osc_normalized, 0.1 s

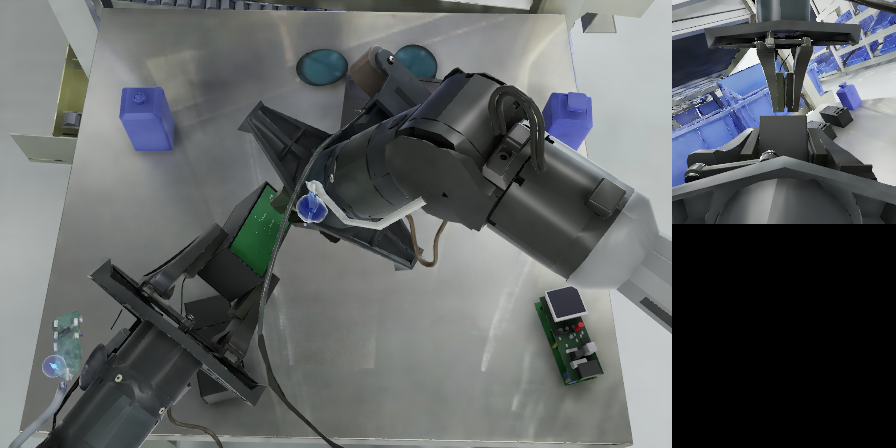R 243 47 201, 24 44 -86, 47 73 50, 0. L 199 93 181, 83 -55 0, -47 -71 -53, 40. Camera -4 20 712, 41 -1 -91, 1 -100 2

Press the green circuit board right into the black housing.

[0.000, 0.000, 0.000, 0.000, 0.000, 0.000, 1.00, 0.000, 0.000, 0.000, 0.000, 0.000, 0.000, 1.00]
